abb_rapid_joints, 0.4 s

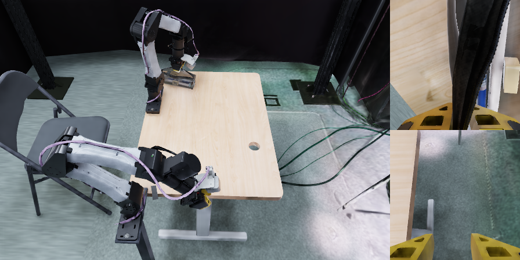R joints -1 50 33 -29 0 0, 265 -312 140, 69 0 -72, -1 -100 -1, 29. L joints 59 82 49 -58 -1 79, 106 498 65, -4 -1 -100, -34 -94 3, 7. Camera 241 -775 953, -2 68 -73, 100 4 0
T_ROB_R: MoveAbsJ [-0.8,49.7,32.5,-29.3,-0.4,0.0], vmax, fine, tool0;
T_ROB_R: g_MoveTo 29.2;
T_ROB_L: MoveAbsJ [59.1,82.1,49.1,-58.5,-1.4,79.2], vmax, fine, tool0;
T_ROB_L: g_MoveTo 7.2;

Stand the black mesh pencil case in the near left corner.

T_ROB_R: g_MoveTo 29.6;
T_ROB_L: MoveAbsJ [59.4,81.8,48.6,-57.6,-0.1,79.7], vmax, fine, tool0;
T_ROB_L: g_MoveTo 2.9;
